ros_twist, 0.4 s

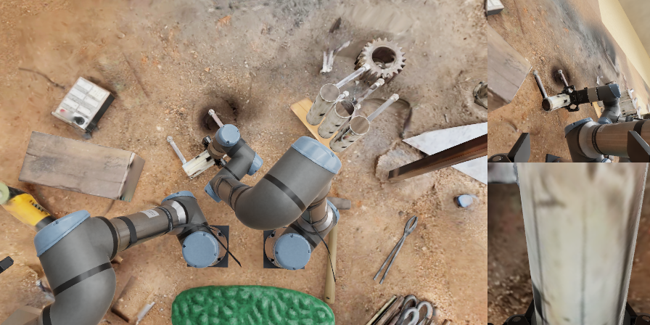R 370 158 28, -3 30 -95, -81 -57 -16, 72. L -14 602 478, 69 -56 -47, 4 -61 79, 88. Camera 80 3 1257, 21 1 -98, 2 -100 -1

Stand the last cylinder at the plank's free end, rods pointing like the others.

right_twist: {linear: {x: -0.039, y: -0.013, z: 0.183}, angular: {x: -0.20, y: 0.21, z: -0.33}}
right_gripper: {position: 0.032}
left_twist: {linear: {x: 0.000, y: 0.000, z: 0.000}, angular: {x: 0.00, y: 0.00, z: 0.00}}
left_gripper: {position: 0.088}
